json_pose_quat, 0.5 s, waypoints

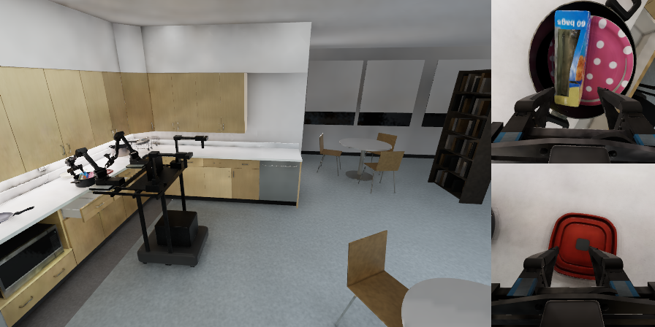R 471 -383 71, 69 14 -71, 19 -98 -2, 54. L 493 11 139, -6 -45 -89, -82 -49 30, 75. Camera -1610 2239 1136, 10 -94 -33, -99 -11 0
{"right": {"position": [0.471, -0.383, 0.071], "rotation": [0.042, -0.921, -0.083, -0.377], "gripper": 0.054}, "left": {"position": [0.493, 0.011, 0.139], "rotation": [0.218, 0.858, -0.458, 0.081], "gripper": 0.075}}

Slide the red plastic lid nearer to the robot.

{"right": {"position": [0.500, -0.397, 0.088], "rotation": [0.037, -0.905, -0.089, -0.414], "gripper": 0.055}, "left": {"position": [0.521, 0.002, 0.161], "rotation": [0.225, 0.840, -0.480, 0.114], "gripper": 0.076}}
